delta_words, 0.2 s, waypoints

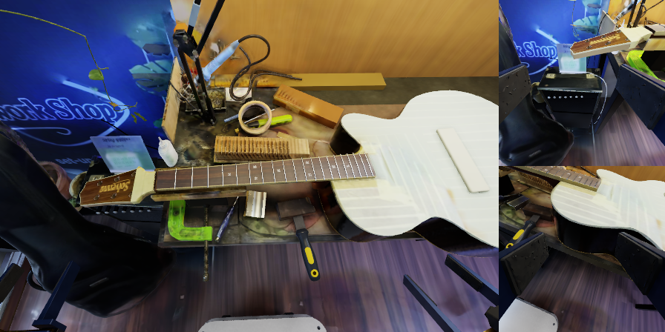R 302 397 5, -24 56 80, 91 -15 38, 71. L -341 425 9, -4 38 92, 100 0 4, 86. Camera 535, 1 89 45, 100 -2 0

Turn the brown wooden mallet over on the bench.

R left 79 up 5 near 33 tipaway 11 ccw 1 tipleft 11 close 1 L right 0
